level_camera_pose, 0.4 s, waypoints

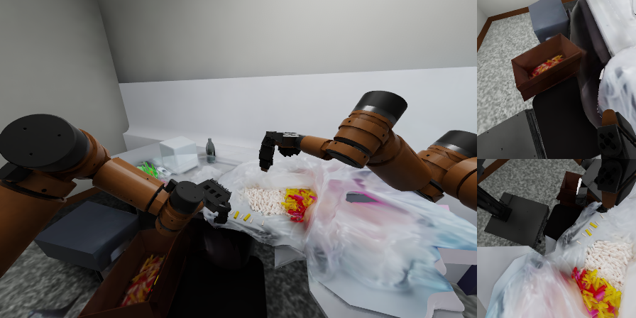R 109 262 569, -32 95 -5, -39 -18 -90, 73, tips -94 -69 153, -121 -146 155, -95 -163 153, -37 -90 42, -19 -109 34. L -105 521 594, -21 98 0, -20 -4 98, 61, tips -95 72 151, -110 135 156, -86 153 152, -37 90 42, -19 109 34. Base. Camera 570, 0 38 93, 100 0 0
R527566392468595495461482410073t500500500i500500500m500500500r500500500l500500500 L474630399479598500480496598061t500500500i500500500m500500500r500500500l500500500 B500500500

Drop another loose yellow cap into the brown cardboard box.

R527566392468595495461482410072 L495631407488598519511483598060t501500500
